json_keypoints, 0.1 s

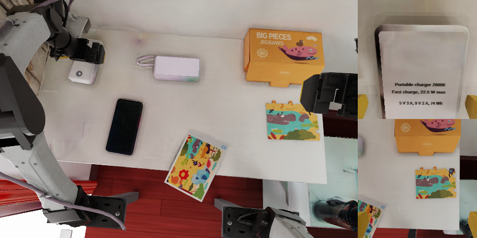R 271 -280 310, 47 1 -88, 2 -100 -1, 94. L 458 324 35, 20 -2 -98, -8 -100 1, 93. Camera 97 -7 698, 26 2 -97, 8 -100 0
{"right": {"points": [214.8, -281.6, 416.6, 269.7, -222.9, 310.9, 271.7, -336.8, 310.1]}, "left": {"points": [433.8, 327.1, 152.5, 453.1, 267.8, 35.4, 462.4, 380.8, 34.6]}}

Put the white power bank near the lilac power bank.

{"right": {"points": [214.8, -281.6, 416.8, 269.9, -222.8, 311.2, 271.9, -336.8, 310.3]}, "left": {"points": [430.2, 325.8, 131.7, 445.3, 265.3, 14.4, 454.5, 378.9, 12.4]}}
